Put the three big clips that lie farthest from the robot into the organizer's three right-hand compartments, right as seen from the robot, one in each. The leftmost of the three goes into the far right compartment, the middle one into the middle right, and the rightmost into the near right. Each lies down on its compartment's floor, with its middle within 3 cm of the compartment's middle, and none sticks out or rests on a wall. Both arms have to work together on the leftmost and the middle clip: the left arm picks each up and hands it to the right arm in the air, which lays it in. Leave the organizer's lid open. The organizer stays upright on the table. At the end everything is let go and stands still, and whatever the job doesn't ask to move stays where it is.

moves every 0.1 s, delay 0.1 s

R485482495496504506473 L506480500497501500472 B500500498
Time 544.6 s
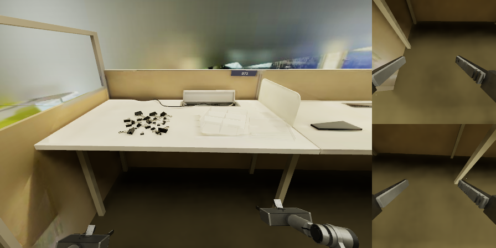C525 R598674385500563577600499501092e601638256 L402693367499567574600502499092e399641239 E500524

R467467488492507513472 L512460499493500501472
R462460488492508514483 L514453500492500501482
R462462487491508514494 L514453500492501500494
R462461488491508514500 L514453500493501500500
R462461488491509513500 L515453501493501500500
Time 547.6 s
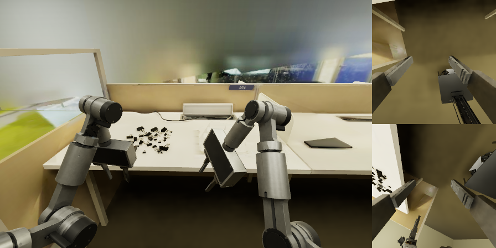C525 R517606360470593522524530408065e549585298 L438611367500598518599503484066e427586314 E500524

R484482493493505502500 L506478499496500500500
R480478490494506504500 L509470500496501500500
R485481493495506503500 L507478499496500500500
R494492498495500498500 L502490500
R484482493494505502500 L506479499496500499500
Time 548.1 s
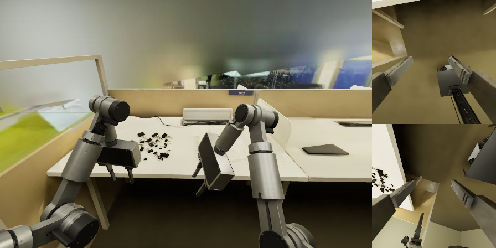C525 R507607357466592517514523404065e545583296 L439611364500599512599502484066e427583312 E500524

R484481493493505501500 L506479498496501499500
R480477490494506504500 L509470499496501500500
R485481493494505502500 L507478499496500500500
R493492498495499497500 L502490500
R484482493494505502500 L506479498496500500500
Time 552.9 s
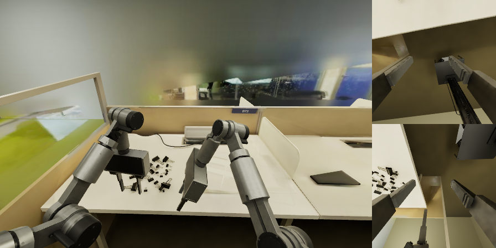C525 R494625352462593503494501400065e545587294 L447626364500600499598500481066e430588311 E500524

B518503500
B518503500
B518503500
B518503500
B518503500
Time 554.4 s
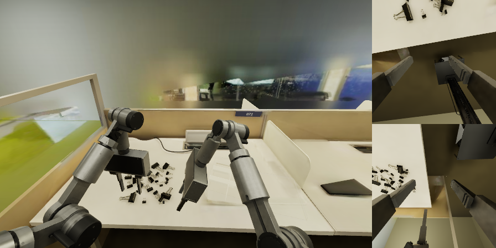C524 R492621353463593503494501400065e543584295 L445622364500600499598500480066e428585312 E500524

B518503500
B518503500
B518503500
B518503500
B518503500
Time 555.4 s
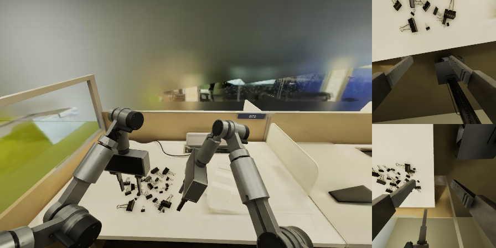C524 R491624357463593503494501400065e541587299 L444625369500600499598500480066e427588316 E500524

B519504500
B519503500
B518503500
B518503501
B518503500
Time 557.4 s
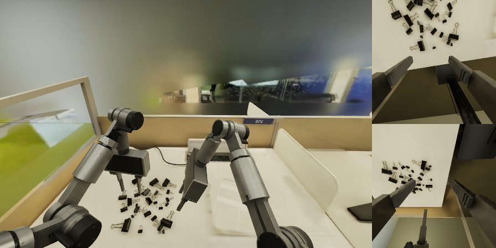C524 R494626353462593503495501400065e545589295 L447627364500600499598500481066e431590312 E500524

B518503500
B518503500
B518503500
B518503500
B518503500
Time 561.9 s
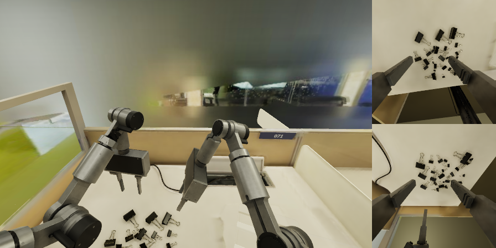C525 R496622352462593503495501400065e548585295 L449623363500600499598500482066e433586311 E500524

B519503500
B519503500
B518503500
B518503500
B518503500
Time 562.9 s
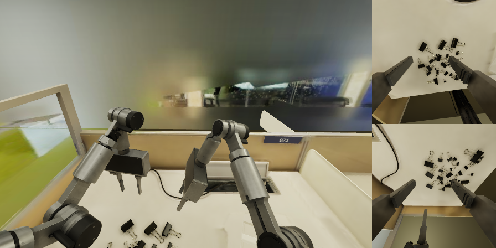C525 R492624351463593503494501400065e543587293 L445625363500600499598500480066e428587311 E500524

B518503500
B518503500
B518503500
B518503500
B513503500
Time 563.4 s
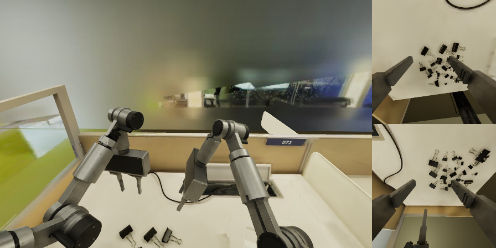C525 R491626356462593503494501400065e542589298 L444627367500600499598500481066e427590315 E500524

B508502500
hold
hold
hold
E500650
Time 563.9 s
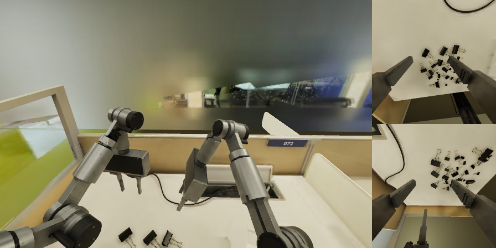C525 R492624352463593503494501400065e543587294 L445625364500600499598500480066e428588312 E500527

E500650
E500604
E500533
hold
hold
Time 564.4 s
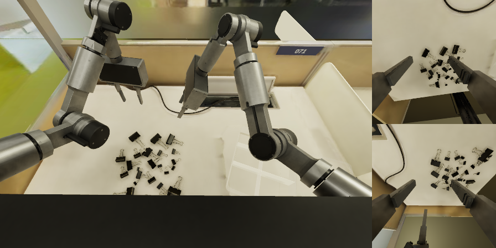C555 R493617352462593503495501400065e545581294 L446619363500600499598500481066e429581311 E500554

hold
R504500503500501501500e502503501
R514500509500505502500e510509504
R527501516500509504500e519516507
R541503521500512505500e529523510
R551506519501513504500e538529509
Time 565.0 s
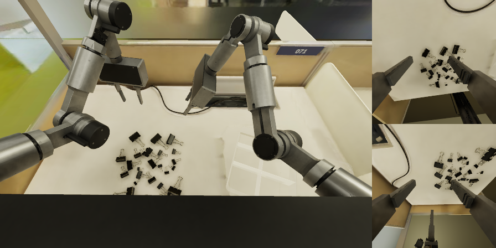C555 R501618356459591507486501401065e551586296 L446619363500600499598500481066e429581311 E500554

R558509514502513503500e545534506
R562514505502511502500e552536502
R561519492501508500500e555536497
R558523480500505497500e557534491
R554527469499501494500e556531486
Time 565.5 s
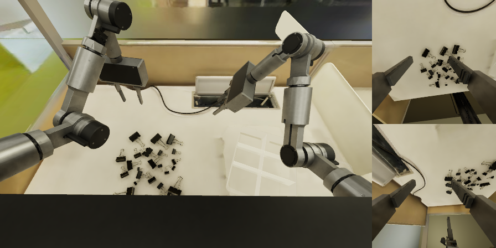C555 R535625356459589518466503406065e579604296 L446619363500600499598500481066e429581311 E500554

R547529460498499493500e553527481
R540529456497497493500e548522479
R533526458496496493500e540516481
R526520466497497494500e530510485
R515512480498498497500e517506490
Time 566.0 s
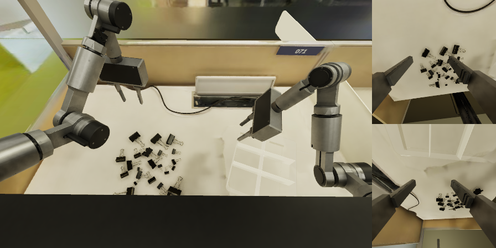C555 R553638337468594512470502405065e600615288 L446619363500600499598500481066e429581311 E500554

R505505493e506502497
hold
hold
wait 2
L500502501500498500500e499502500
L497508501501494500500e496506499
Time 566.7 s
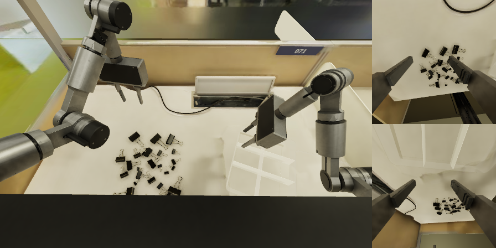C555 R556640333470595510471501404065e604617285 L446619363500600500598500482066e428582310 E500554

L494515501501490500500e492512497
L492523501500486500500e489516496
L490529501500482499500e486520494
L488534499500479499500e484524492
L487538497500478500500e482526490
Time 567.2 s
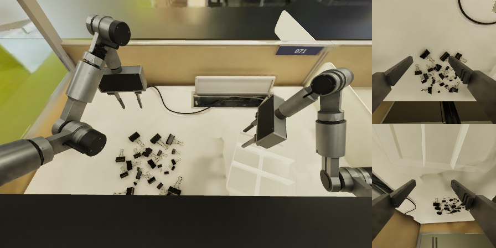C555 R556640333470595510471501404065e604617285 L442630364501600501600499509066e424589308 E500554

L487541494500477500500e481527488
L487541492500477500500e480527486
L488540490499478500500e481525485
L489538488499479500500e482523485
L490535486499480500500e482522484
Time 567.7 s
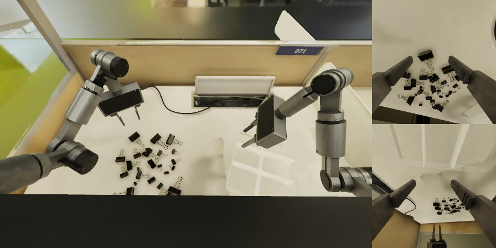C555 R556640333470595510471501404065e604617285 L436651360500600501586499551066e414603302 E500554

L492532485499483500500e484519485
L494525488499487500500e487515487
L495518490499490500500e491510490
L497511494500494500500e495506494
L499504498e498502498
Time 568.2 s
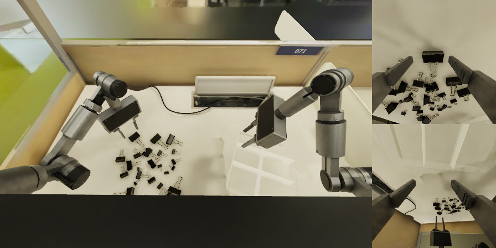C555 R556640333470595510471501404065e604617285 L432664354500600500570500572066e407611296 E500554

hold
hold
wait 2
L501505503
L503510506500499500500
L502512503
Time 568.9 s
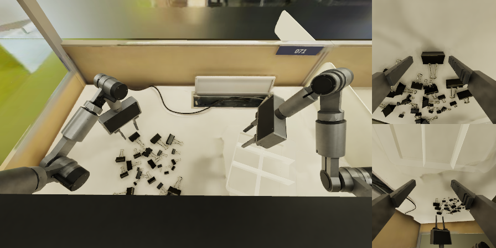C555 R556640333470595510471501404065e604617285 L433667355500600500569500573066e406611295 E500554

L501513500
L500513500
L500507500
L500505500
L500507500
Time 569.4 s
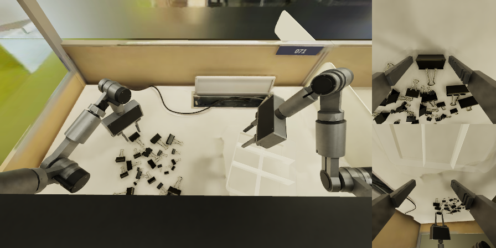C555 R556640333470595510471501404065e604617285 L433672356501600500568499573066e407612294 E500554

L499505500500500500460
L499502500500500500460
L500500500500500500460
L500500500500500500460
L500500500500500500460
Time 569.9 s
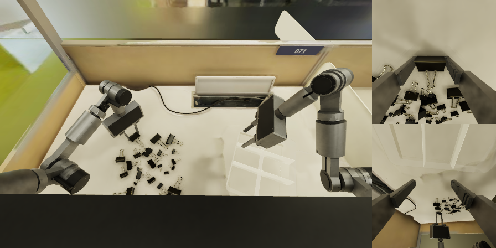C555 R556640333470595510471501404065e604617285 L433673356501600500568499573049e407612294 E500554

L500500500500500500460
L500490500
L500480500
L504476500
L508475499
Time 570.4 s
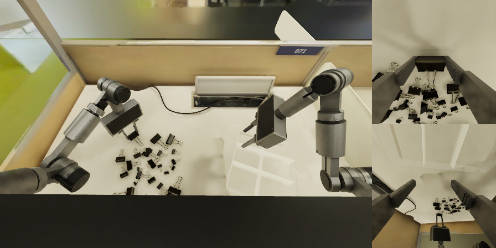C555 R556640333470595510471501404065e604617285 L433668355500600500569500573049e407611295 E500554

L519475497
L529476495
L519487497
L505497500
hold
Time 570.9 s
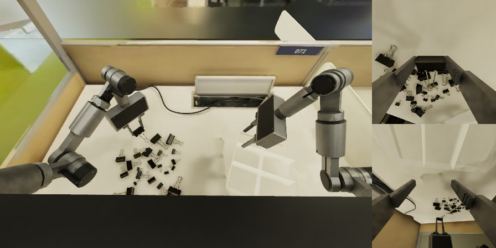C555 R556640333470595510471501404065e603616286 L442658354501600500569499573049e414608298 E500554

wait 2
R489491502 L512491498
R477482504 L524482496
R478488504 L522488497
R484497504 L516497499
R487500503 L514499499
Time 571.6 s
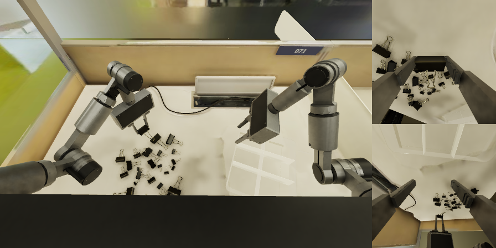C555 R549636334470595510471501404065e598613290 L449654352501600500568499573049e419606299 E500554

R487499503 L514499499
R486499503 L514500500
R486500503 L514500499
R486500503 L514500499
R487500503 L513500499
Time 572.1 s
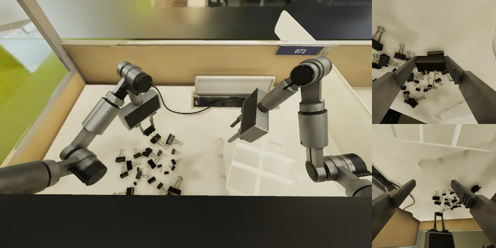C555 R541636336470595510471501404065e594612292 L457654352501600500568500573049e423605299 E500554

R487500503 L513500499
R487500503 L514500499
R486499503 L514499499
R486499503 L514499499
R486500503 L514500499
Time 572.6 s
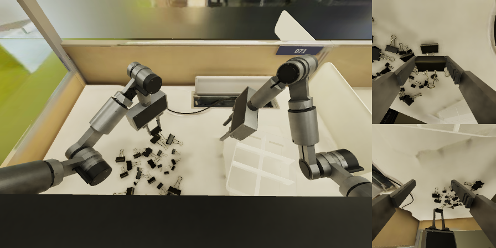C555 R533636338470595510471501404065e588611293 L465654351501600500568500573049e428603299 E500554

R487500502 L514500500
R487500503 L514500500
R487500503e484498500 L514500499
R491499502503500499500e487501497 L513496499502498499490
R495498501505500499500 L512493500504496498490
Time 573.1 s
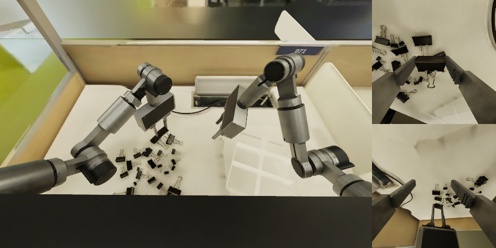C555 R527636339471595512471503404065e583610293 L472653351501600501567498574049e433601298 E500554

R496497501506500499500 L512492500505495497490
R496497501506500499500 L512493499505495497490
R498499500503500499500 L507496499503497498490
R499499501503500499500 L507496499503497498490
R497498501505500499500 L510494499505495497490
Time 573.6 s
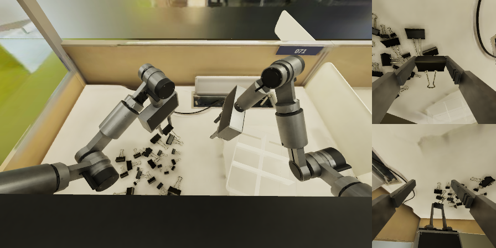C555 R526635340472594519471511405065e582611292 L477650351505599509562490578049e435604296 E500554

R496498501506500499500 L511493499505495496490
R497497501506500499500 L511493499505495497490
R498498501504500500500 L507496499503497498490
R498499501504500500500e494504494 L508496499502497497490
R497498501505500499500e493505493 L511493500504496497490
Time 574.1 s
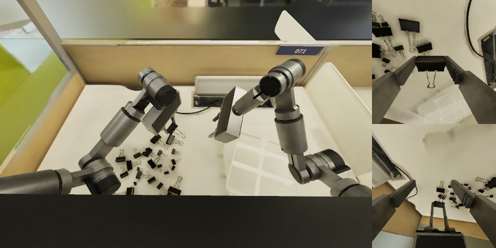C555 R524634340474592528471520406065e581613291 L482647350509598517554480582049e437606292 E500554

R496498501506501499500 L512492500505495496490
R496497501506501499500 L511493499505495496490
R498499500503500499500 L507496499503497498490
R498499501503500499500 L507496499502497497490
R497498501505500499500 L510494500504496496490e499503498
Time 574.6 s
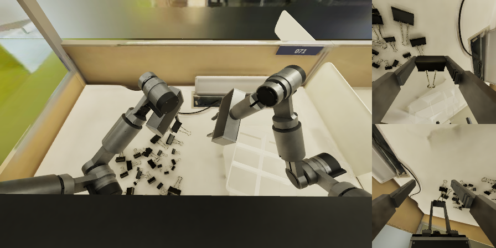C555 R523633341476590536471529409065e580614288 L487643350514596525546471584049e439609289 E500554

R497497501506500499500 L512493499504495496490e499503497
R497497501506500499500 L512493499504495496490
R498499501504500499500 L507496500503497497490
R498499501504500499500 L507495500503498497490
R497497501505500499500e495505492 L510493499504496496490
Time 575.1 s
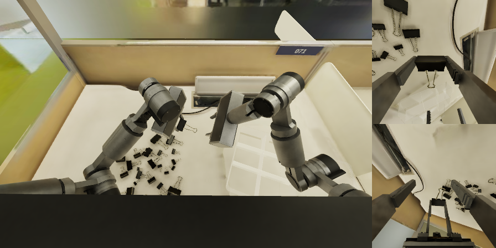C555 R521631342478587545471538412065e580616287 L492640350518593533537462585049e439610287 E500554

R497497501506500499500e494505491 L511493499504495496490
R496498500505501499500 L511493500504496496490
R498499500503501500500 L508495500503498497490e498502500
R484484504 L515481496e509488508
R469469508 L525464493
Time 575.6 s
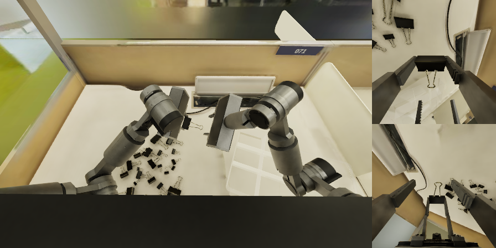C555 R519629342479583552471545416065e577617285 L498635349522589540529455585049e441611285 E500554

R479479505 L517475496
R495494501 L504493500
hold
hold
hold
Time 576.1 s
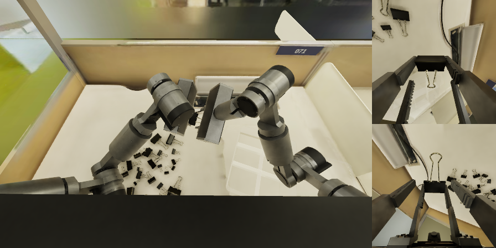C555 R511622344478582552471546416065e570611289 L504627348523589541529454584049e446606287 E500554

R499502501
R498504502
R499504502
R499504502
R499504502e495504493
R499503502e494505492
R499504501
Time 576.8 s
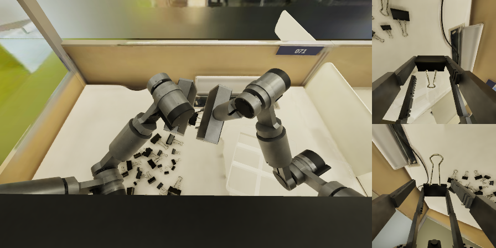C555 R511624345479582553471546416065e569612287 L504627348523589541529454584049e446606287 E500554

R499504501
R499503501
R499503502
R499503502
R499503501
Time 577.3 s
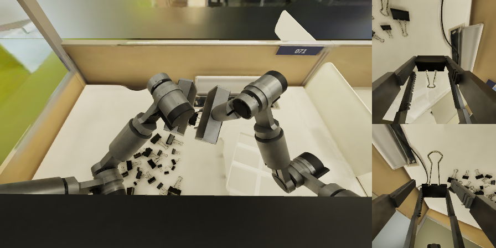C555 R510626346478582552471546416065e569613286 L504627348523589541529454584049e446606287 E500554

R499503502
R500502502
R500501500501500499460
R500500500501500499460
R500500500500500500460
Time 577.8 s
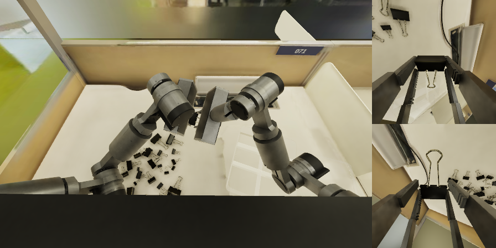C555 R510627346479582553471546416051e569614285 L504627348523589541529454584049e446606287 E500554

R500500500500500500460
R500500500500500500460
R500500500500500500460
hold
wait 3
L500500500500500500516
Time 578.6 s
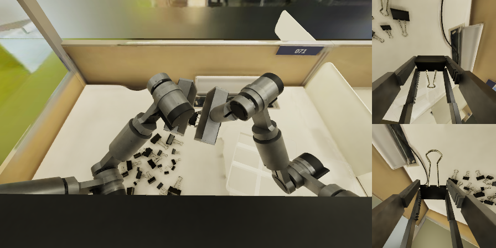C555 R510627346479582553471546416048e569614285 L504627348523589541529454584049e446606287 E500554

L500500499500500500516
L500500500500500500513
hold
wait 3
L488485496
L476470492
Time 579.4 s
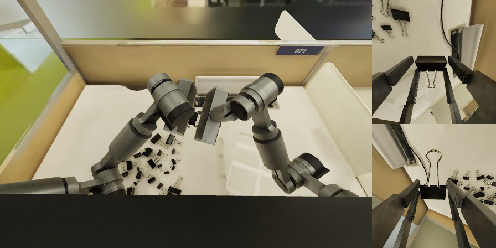C555 R510627346479582553471546416048e569614285 L503626348522589540529454584064e446606287 E500554

L485481495
L497496499
hold
hold
R507505501498500500490e505502499
R526517503494501500490e516507498
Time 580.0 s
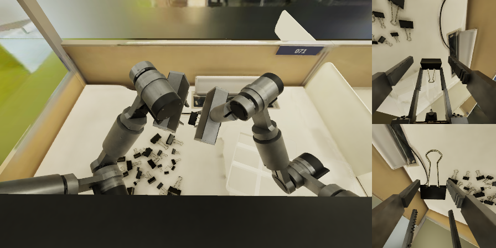C555 R511628346479583552471546416048e573615284 L498619346522589541529454584064e446604289 E500554

R551531504488502500490e531513494
R573542502484503501490e543517490
R590545497484504503490e554519484
R602541491485504504490e561517478
R607533485487503504490e564512475
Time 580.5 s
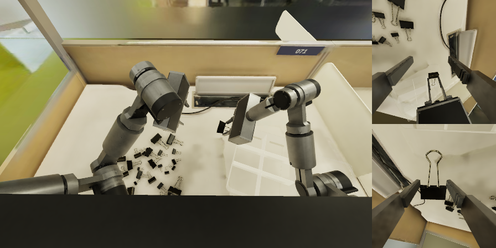C555 R546646346478592532467524409048e590621279 L498619346522589541529454584064e446604289 E500554

R605522480491503504490e563506472
R597511477495503503490e558502470
R583502478498503502490e549497473
R563497483e537495479
R538497490e522496488
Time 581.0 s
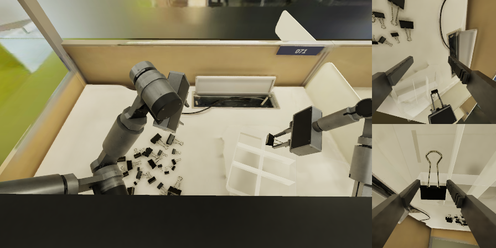C555 R596654335474594523462511408048e619624265 L498619346522589541529454584064e446604289 E500554

R514498496e508498496
R502500499
hold
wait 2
L494512502498503504500e495501503
L479542508493510512500e479504510
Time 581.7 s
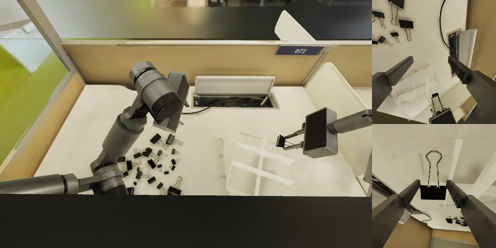C555 R603653334474594523461512409048e624623262 L497622346521590539532456584064e442604290 E500554

L456572513487516518500e460506518
L433586512481518519500e447505521
L422579508478515514500e445500521
L426560505481509508500e451497516
L451534502488504504500e468496510
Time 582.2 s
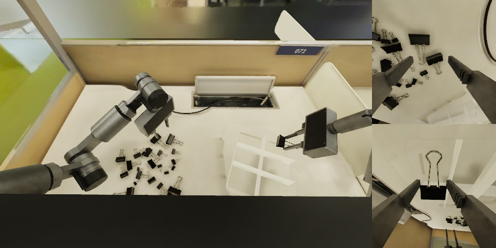C555 R603653334474594523461512409048e624623263 L468658351502600507562493578064e424606298 E500554

L480512501496501501500e488498504
L497501501
hold
hold
hold
